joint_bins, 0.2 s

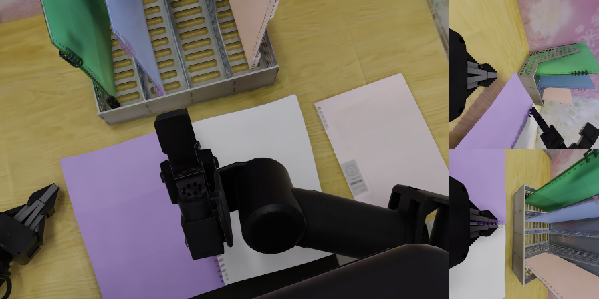R joints -11 -13 58 -113 -64 30 -83, 328 46 85, 64 0 -77, 0 -100 0, 7. L joints 28 38 2 -88 22 -18 -42, 324 293 37, 63 -68 -37, -73 -68 0, 0. Camera 154 27 839, 20 -6 -98, -28 -96 0

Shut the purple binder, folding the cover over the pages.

128 128 127 128 128 129 128 0 128 128 128 128 128 128 128 0
